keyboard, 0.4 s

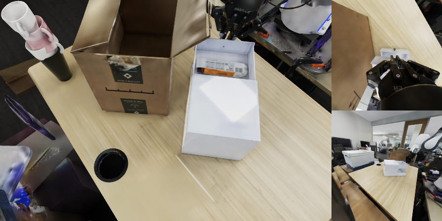R 168 477 466, -21 97 -11, 97 20 -14, 15. Camera 620, 0 89 45, 100 0 0

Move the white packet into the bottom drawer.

> d1 f1 z17
